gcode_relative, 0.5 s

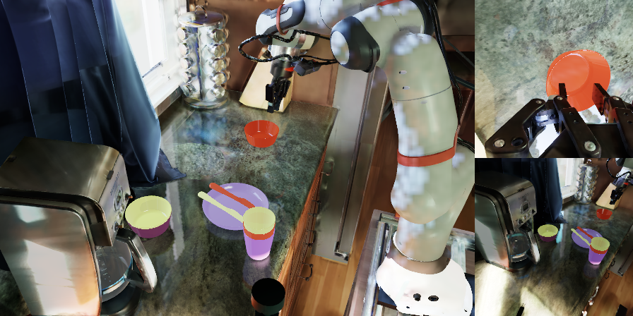R 488 -410 121, 8 23 -97, 17 96 24, 38. Camera 125 811 835, 30 -75 -59, -93 -37 0

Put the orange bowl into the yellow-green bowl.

G91 G1 X4.2 Y-12.4 Z-3.9 A-0.1 B-0.2 C-0.2 S37.8
